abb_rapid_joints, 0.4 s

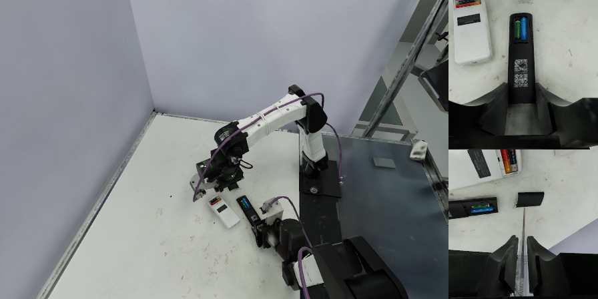R joints 37 115 100 -78 17 -5, 302 -142 121, 15 -25 -96, 65 -71 28, 11. L joints -66 103 24 55 -12 -6, 186 -38 19, 55 -74 -40, -80 -60 1, 40. Camera 234 381 826, 12 -67 -73, -98 -19 1
T_ROB_R: MoveAbsJ [36.6,114.6,100.3,-77.8,17.0,-4.6], vmax, fine, tool0;
T_ROB_R: g_MoveTo 11.5;
T_ROB_L: MoveAbsJ [-66.4,102.7,23.8,54.8,-11.9,-6.3], vmax, fine, tool0;
T_ROB_L: g_MoveTo 40.3;

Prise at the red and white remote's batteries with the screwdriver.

T_ROB_R: MoveAbsJ [40.5,111.0,94.7,-76.7,1.7,-17.8], vmax, fine, tool0;
T_ROB_R: g_MoveTo 0.0;
T_ROB_L: MoveAbsJ [-66.6,102.5,22.6,49.9,-11.6,-6.1], vmax, fine, tool0;
T_ROB_L: g_MoveTo 19.9;
